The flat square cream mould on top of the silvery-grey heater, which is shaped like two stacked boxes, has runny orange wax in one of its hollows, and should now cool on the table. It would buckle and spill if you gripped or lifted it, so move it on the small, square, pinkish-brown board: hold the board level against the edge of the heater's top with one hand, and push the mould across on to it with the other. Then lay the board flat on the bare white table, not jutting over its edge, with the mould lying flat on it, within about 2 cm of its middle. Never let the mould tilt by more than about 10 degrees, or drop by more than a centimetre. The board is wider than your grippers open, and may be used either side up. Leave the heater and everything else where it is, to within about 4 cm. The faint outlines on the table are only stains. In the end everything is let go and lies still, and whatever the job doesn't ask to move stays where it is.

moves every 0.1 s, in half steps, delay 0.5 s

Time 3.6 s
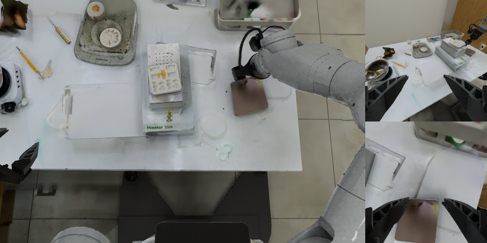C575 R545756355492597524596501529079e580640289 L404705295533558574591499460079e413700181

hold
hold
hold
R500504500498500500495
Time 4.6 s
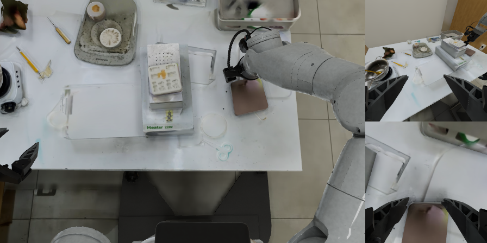C575 R542759355493597523596500529075e575642292 L404705295533558574591499460079e413699181

R509504473498502500500
R507498473498506500500
R508498469498508500500
R507498471498508500500
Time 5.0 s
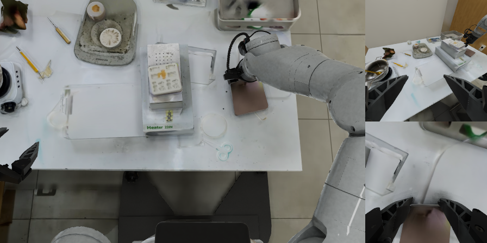C575 R542764355493597523596500528058e575644292 L404705295534558574592499460079e412698181

R508500469498508500500
R507498471498508500500e499482496
R507498471496508499500e497482495
R507498473498506500500 Le498488493
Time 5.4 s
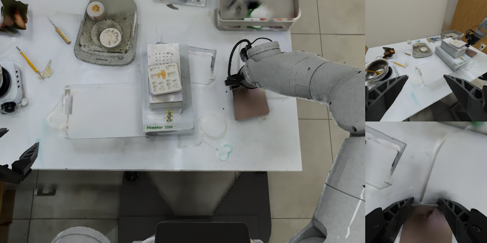C575 R543764349494597522597500525057e575642292 L404705295534558574591499460079e412698180

R507500473498506500500 Le498488493
R508500469498508500500
R507498473498508500500
R507498471496508499500
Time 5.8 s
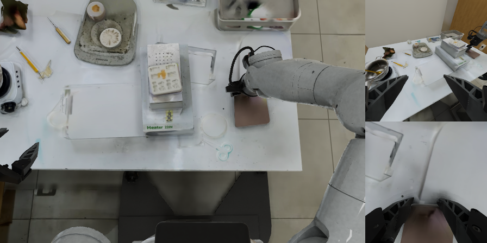C575 R544764343496598521598500519057e576639291 L404705295534558574591499460079e412697180

R507498471498508500500
R506500468498508500500
R507500471498508500500
R507498473e530504489
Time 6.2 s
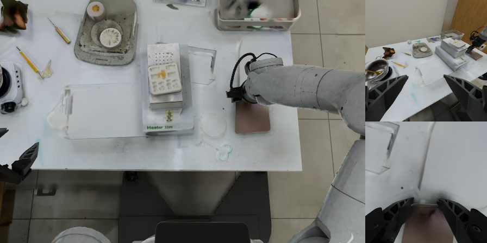C575 R545764337497598519599500514057e577637290 L404705295534558574591499460079e412696179

R507498471498504500500e532506487
R502500469 L503500503
R502502469 L507502504500504502500e492488498
R505500470 L518504509498508501500e485486502
